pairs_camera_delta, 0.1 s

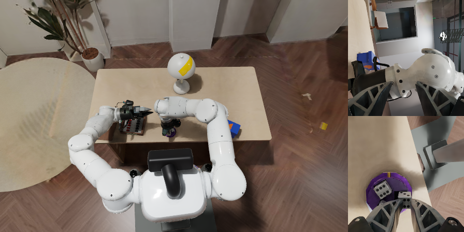R -31 103 1320, 6 59 81, -28 79 -55, 17. L -135 -22 1178, 99 -10 -8, -11 -34 -93, 33. Camera 1251, 0 -47 -88

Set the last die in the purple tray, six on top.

R: position x=+1 y=-4 z=+4 rotation rx=+0.7 ry=+0.4 rz=-0.8 grip=-15 | L: position x=+0 y=+0 z=+0 rotation rx=+0.0 ry=+0.1 rz=+0.0 grip=+1
